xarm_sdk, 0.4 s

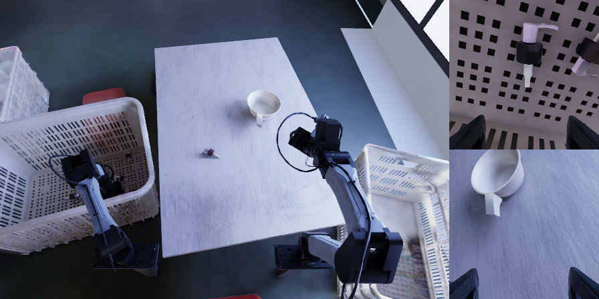R 356 -295 636, 77 9 -63, -25 -87 -43, 65. L 343 534 118, -1 0 -100, 54 -84 0, 61. Camera -160 -10 1344, 55 -2 -83, 0 -100 2
right.set_servo_cartesian([356.3, -294.8, 636.4, -145.6, -40.3, -39.7])
right.set_gripper_position(566)
left.set_servo_cartesian([343.2, 533.7, 118.2, -180.0, 0.5, 32.8])
left.set_gripper_position(528)

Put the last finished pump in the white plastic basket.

right.set_servo_cartesian([356.3, -294.8, 636.7, -145.6, -40.3, -39.7])
right.set_gripper_position(569)
left.set_servo_cartesian([349.4, 537.5, 270.5, -180.2, 0.4, 32.9])
left.set_gripper_position(533)
